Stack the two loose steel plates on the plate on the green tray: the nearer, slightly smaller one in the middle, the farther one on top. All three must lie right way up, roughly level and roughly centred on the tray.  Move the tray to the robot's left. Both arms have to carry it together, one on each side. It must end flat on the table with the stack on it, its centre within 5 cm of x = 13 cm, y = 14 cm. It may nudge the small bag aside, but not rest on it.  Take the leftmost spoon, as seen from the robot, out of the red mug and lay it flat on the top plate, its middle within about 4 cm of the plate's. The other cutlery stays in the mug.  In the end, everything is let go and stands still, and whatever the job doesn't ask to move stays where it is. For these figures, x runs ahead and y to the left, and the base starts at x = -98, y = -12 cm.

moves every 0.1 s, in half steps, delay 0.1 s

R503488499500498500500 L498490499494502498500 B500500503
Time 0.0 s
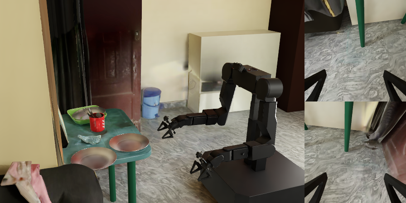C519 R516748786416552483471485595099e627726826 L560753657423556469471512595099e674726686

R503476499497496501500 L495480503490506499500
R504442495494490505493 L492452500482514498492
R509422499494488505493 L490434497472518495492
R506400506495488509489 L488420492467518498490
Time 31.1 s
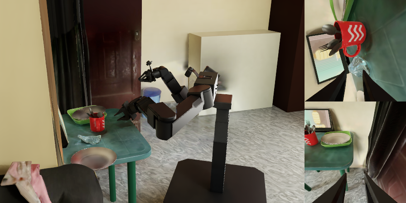C519 R480650797409528470469499595031e570699825 L451668671419554522552584487029e517632588

L511498445
L514502454501500504500
L517502451504504507500
L523510421
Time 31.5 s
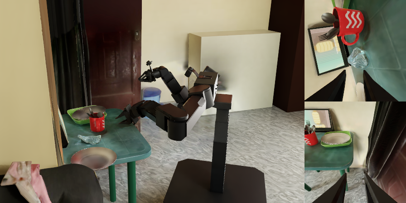C519 R480650797409528470469499595031e570699825 L454668660417550523549586488030e530630582

L516506446498496501500
L514504454499498504500
L517506451502502506500
L523514421499496502500
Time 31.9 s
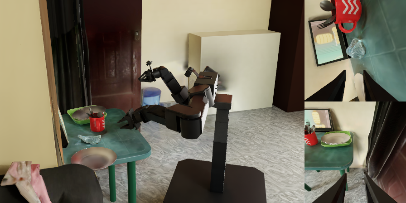C519 R480650797409528470469499595031e570699825 L457669649415548524546588489030e543626578

L513506442
L512508447500496500500
L511504443502500506500
L516510412499494504500
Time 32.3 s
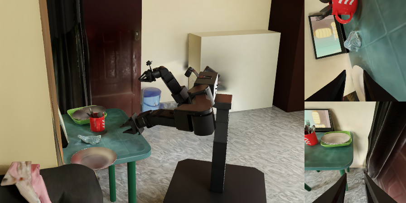C519 R480650797409528470469499595031e570699825 L461670639414545525544589489030e554621577

L510510433498492501500
L505510438498494501500
L505508438501500504500
L509516408499492502500
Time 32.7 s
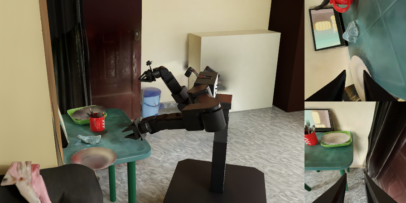C519 R480650797409528470469499595031e570699825 L464672628413543526542590490030e563617577

L504512428497492503500
L499514438
L498516434501500504500
L497522411499494504500
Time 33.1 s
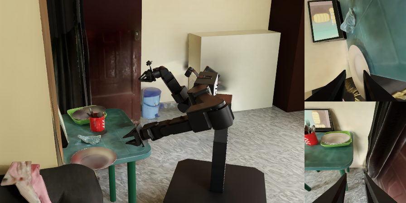C519 R480650797409528470469499595031e571699825 L465675617412540526539591491030e568615577

L499518425496492501500
L492514438496494501500
L490514445
L489520439
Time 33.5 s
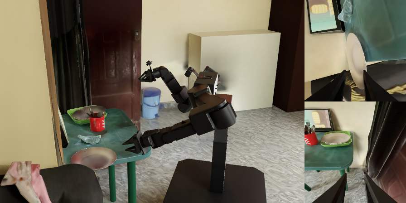C519 R480650797409528470469499595031e571699825 L465678605411539524538592492030e569615577

L489514449499498502500
L489510462
L488508474
L487504483
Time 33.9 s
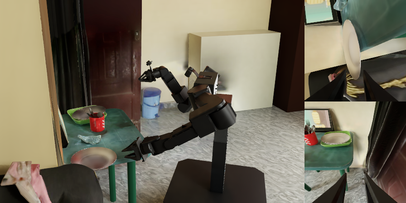C519 R480650797409528470469499595031e571699825 L465682596411539523538592492030e568615577

L487502485
L489504482
L489502484
L489502484
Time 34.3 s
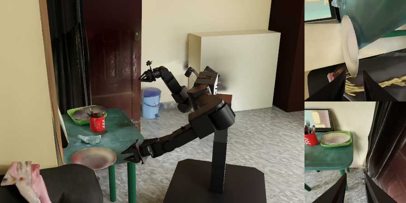C519 R480650797409528470469499595031e571699825 L465683593411539523538592491030e567616577

L487502485499500504500
L488500489
L491500496
L490494501
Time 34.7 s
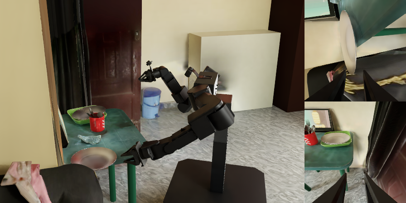C519 R480650797409528470469499595031e571699825 L464684591410539522538592491030e566616577

L490494501
L490492501
L490492501
L492494500
L496496499
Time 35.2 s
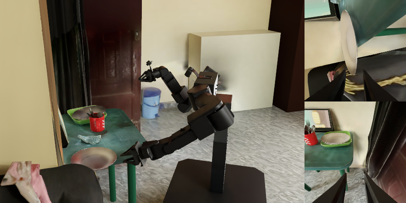C519 R480650797409528470469499595031e571699825 L464684591410538523537593491030e565616577

L498496501
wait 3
L488506501
L478514502
L466526506
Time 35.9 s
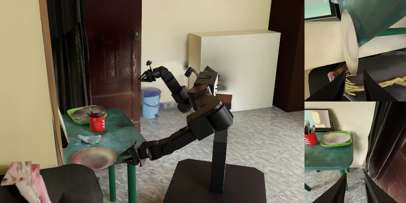C519 R480650797409528470469499595031e571699825 L462684591410537523536593491030e564617577

L461528503
L463522502
L469514501
L477508498
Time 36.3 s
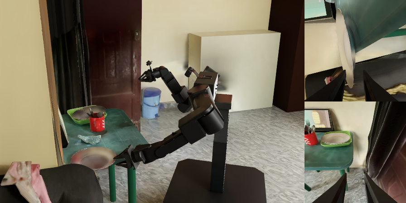C519 R480650797409528470469499595031e571699825 L455689593410538524536593490030e555621576

L479508498
L487504498502498499470
L495500497502498499470
L500498494502496499485
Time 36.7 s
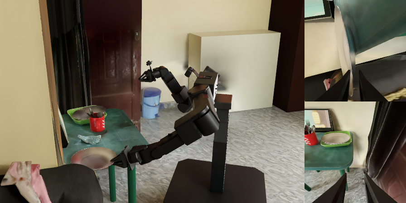C519 R480650797409528470469499595031e571699825 L451691594410537524536593490009e551622577

L502500493
L503500495
L503500497
L503482497
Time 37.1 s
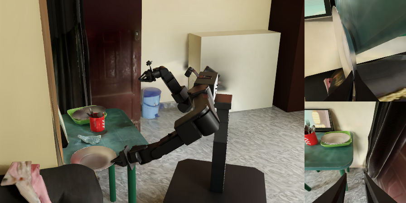C519 R480650797409528470469499595031e571699825 L451690594410537523536593491003e552622577

L503464497
L501432510
L498404521
L489380547501504510498
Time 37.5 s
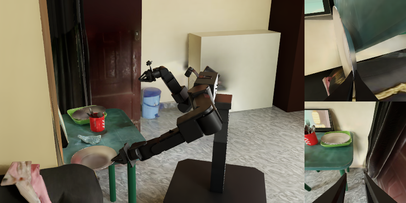C519 R480650797409528470469499595031e571699825 L451685593412542521541591491003e556621576

L485376563500504508498
L487400558502504508498
L492418544503504510498
L499460519
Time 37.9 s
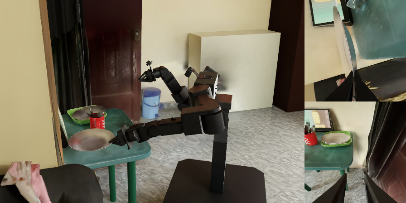C519 R480650797409528470469499595031e571699825 L449668602411540522539592490003e562620576

L501474510502502506498
L501484504
L501484504
L501486504
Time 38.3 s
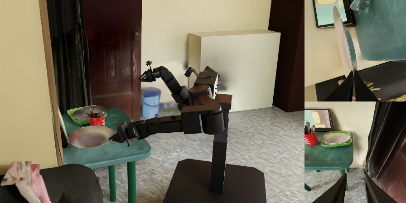C519 R480650797409528470469499595031e571699825 L449665603411539522538592491003e562620576

L501486504
L501486502
L502490499
L500494500
L501496502
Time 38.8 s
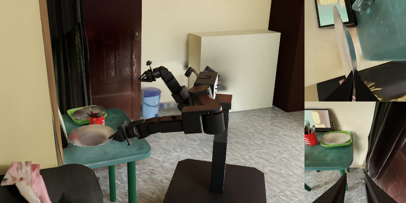C519 R480650797409528470469499595031e571699825 L449664604410538522537593491003e563620576

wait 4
L496492516
L493488533
L487482562
L482480582498506501498
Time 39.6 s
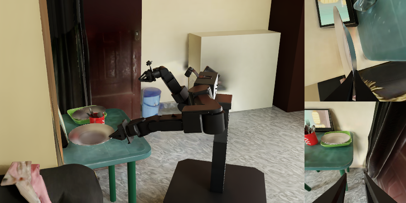C519 R480650797409528470469499595031e571699825 L448662606410538520537592492003e562620576

L480478591499508502498
L482476588501506502498
L484480584
L483476586501506502498
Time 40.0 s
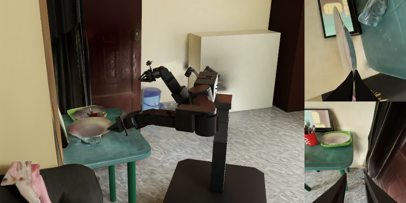C519 R480650797409528470469499595031e570699825 L445659620410538519537592490003e556623576

L490484559501506502498
L489486557501506502498
L486484560
L482476582499506502498
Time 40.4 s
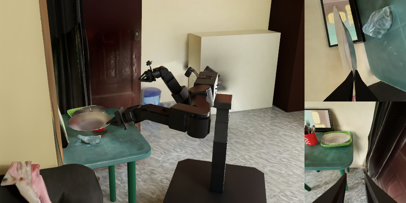C519 R480650797409528470469499595031e571699825 L443656630410538519537592490003e549625577

L490484565499508502498
L492488559
L487486558
L481478585
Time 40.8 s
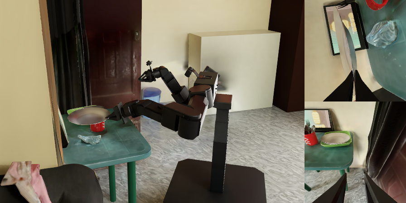C519 R480650797409528470469499595031e571699825 L440653641409538519537592489003e540627579

L490486565500506500498
L491490557
L485488558
L481484585
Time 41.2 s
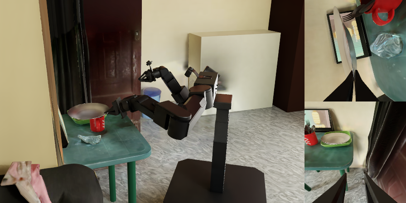C519 R480650797409528470469499595031e570699825 L438651652410538519537592489003e530629582

L487492562500506500498
L487494549
L481492551
L480490581
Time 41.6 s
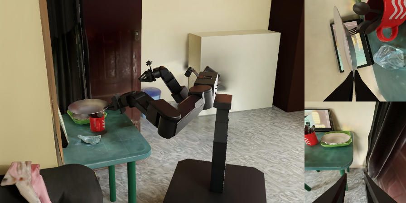C519 R480650797409528470469499595031e571699825 L436649663410538519536592488003e519630587

L486494560
L485498548
L479500550498496499498
L477500579
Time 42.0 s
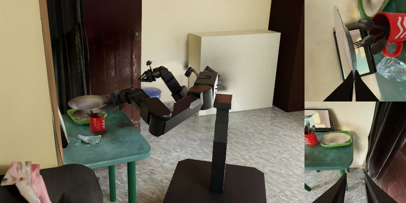C519 R480650797409528470469499595031e571699825 L433648675409537520536593488003e509631594

L486502560
L485504548
L479504550
L477502579
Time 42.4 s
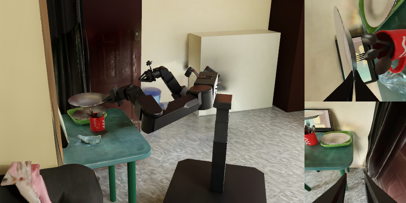C519 R480650797409528470469499595031e571699825 L431647686409538520536593488003e500632602

L487504558
L485506548498500499498
L479506550
L479504579497502497498
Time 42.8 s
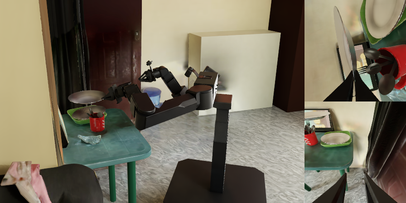C519 R480650797409528470469499595031e571699825 L428648697410538520536592488003e492632611

L489504557
L484510544
L478520548
L478528577498500494498
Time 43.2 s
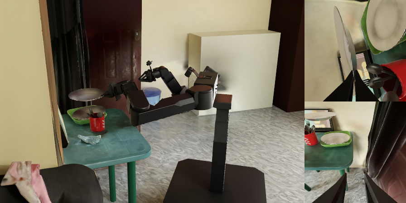C519 R480650797409528470469499595031e571699825 L426648708410539521537592487003e486632621

L489524557
L488538539
L482556532496496495498
L483574551495498491498
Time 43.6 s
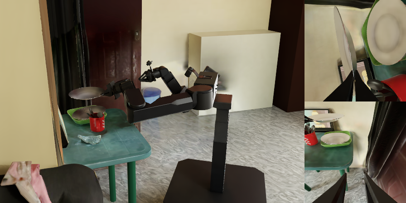C519 R480650797409528471469499595031e571699825 L424650719411539522538592488003e481633631

L491586548495500491498
L494586529497500490498
L492590515497498490498
L493584506496498493498
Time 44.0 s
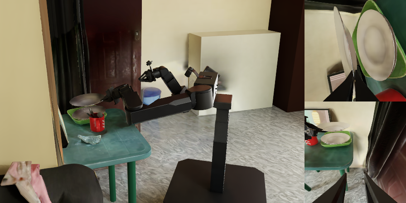C519 R480650797409528471469499595031e571699825 L422663726413544522542590487003e478639638

L500578508496500493498
L502558506
L501548504
L497528505495500491514
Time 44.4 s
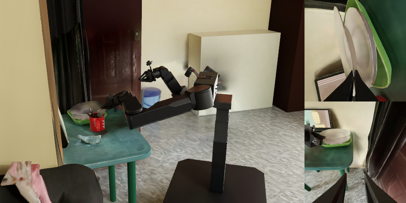C519 R480650797409528471469499595031e571699825 L422675727414546521545589487003e478644640

L496516507493500483509
L494504508493498475515
L490492507492498473508
L497488503492498479507
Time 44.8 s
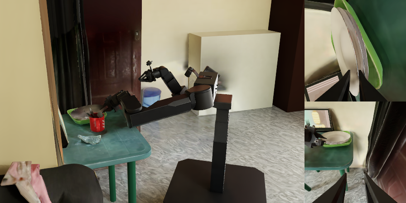C519 R480650797409528471469499595031e571699825 L422678727422560520557580483017e478643641

L505494496493496481500
L525490493497498488500
L540482493
L555470495
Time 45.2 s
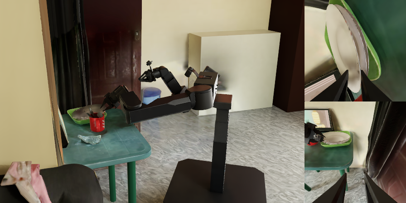C519 R480650797409528471469499595031e571699825 L425675726429569515567572482021e477639642

L555460490
L540450493498504501505
L530450497500504500505e505446490
L512470499e503456495
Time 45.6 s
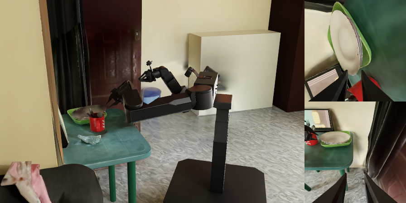C519 R480650797409528471469499595031e571699825 L434667724430570517567572482024e478636639

L502494493495502504500
L501520498
L503522497
L503520497
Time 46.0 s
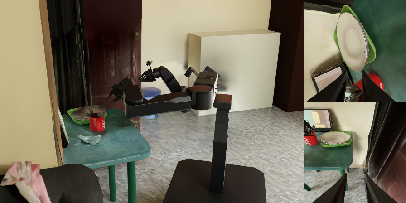C519 R480650797409528471469499595031e571699825 L435662724429568517566573482025e479630638

L501520498
L502516499
L502508499
hold
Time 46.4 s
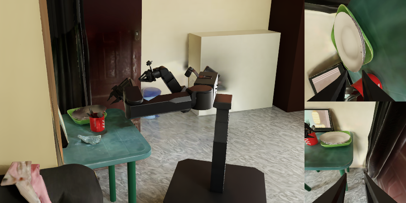C519 R480650797409528471469499595031e570699825 L435664724430569517567572481025e479631638

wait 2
R493500496499500498500 L491500496501496498500
R486502494497500497500 L482500495505490494500
R463506488493502491500 L461498486511480488500
R445512483492502486500e459470510 L447500482516474485500e501480504
R434514473491500484500e451462512 L435496477519470486500e500474506
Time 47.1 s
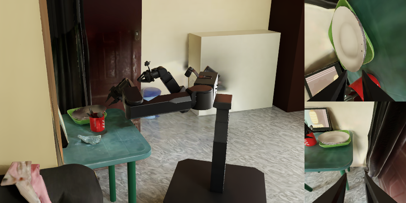C519 R476651796409531471471504596031e567698824 L432666723433573515572569490025e479631638

R434522480494502481500 L434490473513470488500
R454512492497502488500 L452482485510480493500
R451512481492500488500 L453482489512482492500
R440518480491504482500e452466501 L450484494518478489500
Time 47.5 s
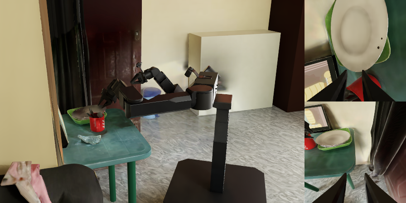C519 R465654792412538470472511595031e558693825 L422668717438578510578561508025e479629639

R451508481494500487500e465464508 L459484493512480492500e498476515
R456512484499500488500 L460488491512480490500e498474515
R443518489493504483500 L452484485512478490500
R452512485494502487500 L458482491511482495500
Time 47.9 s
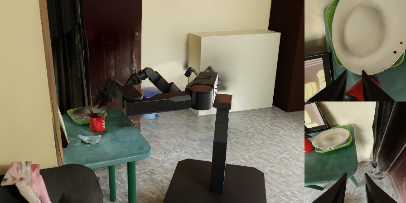C519 R456657789416545470475518595031e551688824 L415668715444582509581553524025e478628641

R451510481492502488500e461468495 L462484490512480492500
R441518484491504484500e457460496 L460486493518476489500
R454512492499502488500 L465486493512482492500e497482520
R452512487494502487500 L471490492512482490500e499480517
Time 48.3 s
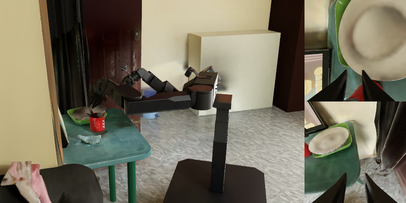C519 R446660785420551469479525595031e542684821 L408668713448585510580544540025e477627643

R441518477491502484500 L465488485512474490500
R451512481492502488500 L471480494511482495500
R451512483494502487500e463464488 L476484495512482492500
R442520487493504483500e458456485 L473486493518476489500
